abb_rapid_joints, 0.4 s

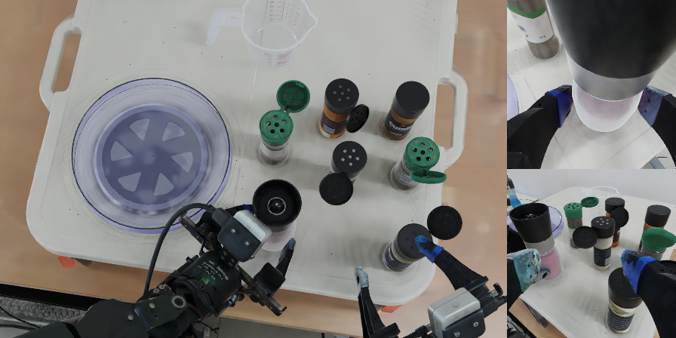R joints -30 40 -11 81 16 23 43, 216 -167 154, 81 58 -12, 58 -82 -4, 68. L joints -5 -12 58 61 -23 14 -12, 255 -36 41, 73 -51 -46, -57 -82 0, 55. Camera 58 -42 911, 29 5 -96, 16 -99 0
T_ROB_R: MoveAbsJ [-30.2,40.0,-10.8,81.4,16.1,22.7,43.4], vmax, fine, tool0;
T_ROB_R: g_MoveTo 67.6;
T_ROB_L: MoveAbsJ [-4.6,-12.4,58.1,60.9,-23.1,14.3,-12.1], vmax, fine, tool0;
T_ROB_L: g_MoveTo 54.7;

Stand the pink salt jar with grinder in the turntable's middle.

T_ROB_R: g_MoveTo 67.8;
T_ROB_L: MoveAbsJ [-4.5,-12.2,58.0,60.6,-23.0,14.2,-13.7], vmax, fine, tool0;
T_ROB_L: g_MoveTo 13.8;
